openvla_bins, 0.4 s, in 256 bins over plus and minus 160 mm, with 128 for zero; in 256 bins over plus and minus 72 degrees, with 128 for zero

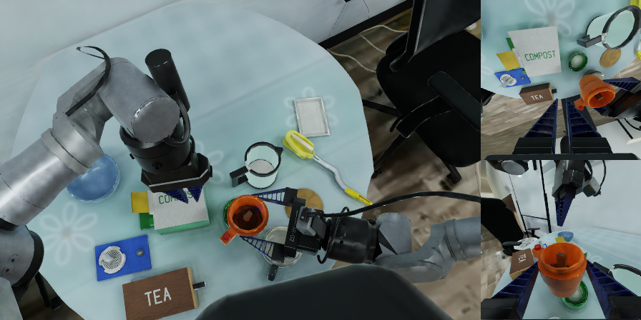R 18 117 705, -97 -19 16, 24 -90 37, 86. L -98 75 672, 15 52 84, 98 -17 -7, 18. Camera 867, 0 -38 -92

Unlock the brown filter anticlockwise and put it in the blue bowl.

128 128 128 128 128 128 178 178 135 116 140 144 175 47
